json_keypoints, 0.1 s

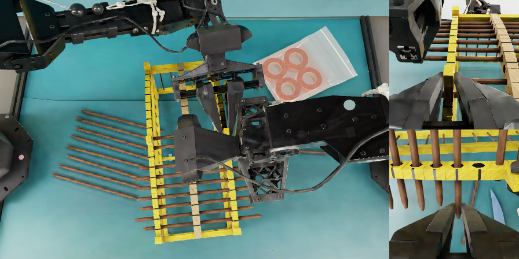R -23 -86 174, 7 -1 -100, 99 11 7, 4. L 21 -43 190, -94 -15 -31, -15 99 -2, 9. Camera -135 6 694, 29 1 -96, 0 -100 -1
{"right": {"points": [-31.7, -85.3, 294.2, -35.4, -87.6, 173.7, -11.2, -85.0, 175.3]}, "left": {"points": [133.2, -25.5, 227.2, 18.3, -29.2, 189.9, 22.7, -57.7, 190.4]}}

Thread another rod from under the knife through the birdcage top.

{"right": {"points": [-32.6, -71.8, 294.4, -34.3, -72.6, 174.0, -14.5, -70.5, 175.4]}, "left": {"points": [133.2, -25.9, 218.4, 19.7, -33.6, 178.8, 22.8, -53.4, 178.9]}}
